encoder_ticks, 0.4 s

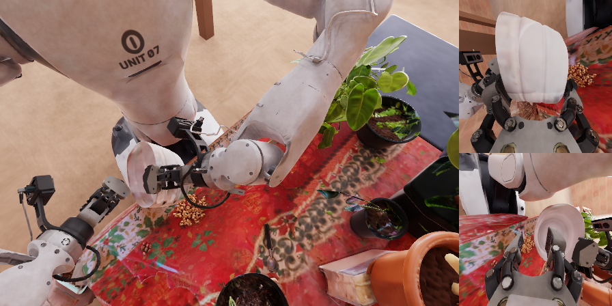R joints -137 39 110 -106 -107 3 -72, 212 -181 210, -60 62 -51, 14 70 70, 45. L joints -3 -64 13 -96 116 -21 51, 259 -70 211, -49 -61 -62, 9 68 -73, 105. Camera 482 -38 734, -35 22 -91, 54 84 0
489,2489,3305,837,830,2084,1225,45,2010,1322,2201,955,3370,1814,2626,105

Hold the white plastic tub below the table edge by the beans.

497,2498,3302,833,831,2093,1226,44,2008,1315,2202,963,3373,1824,2641,78
